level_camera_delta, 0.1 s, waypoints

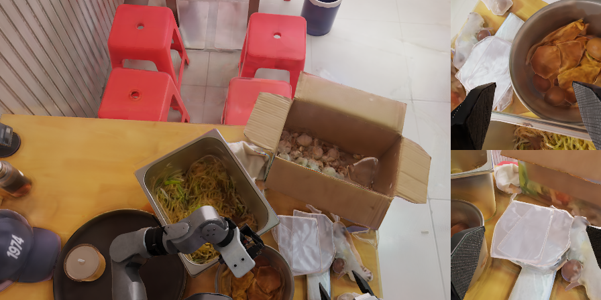R 276 923 94, -32 26 91, 95 5 31, 82. L 72 885 139, 58 77 -27, -74 36 -56, 63. Camera 1092, 1 91 42, 100 -1 0

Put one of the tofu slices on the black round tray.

R500500500 L523524479531544516499
